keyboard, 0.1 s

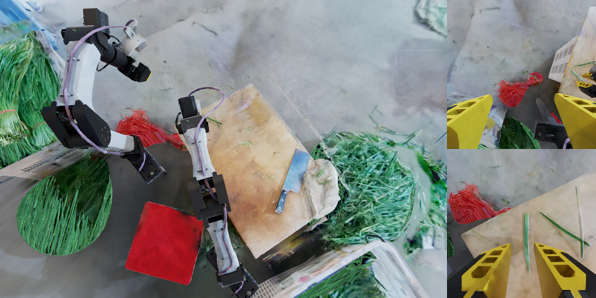R -110 878 359, -5 92 39, 99 -1 15, 33. L -312 699 513, 27 91 32, 78 -1 -62, 94. Camera 898, 0 96 28, 100 0 0

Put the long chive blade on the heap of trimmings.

R> f4
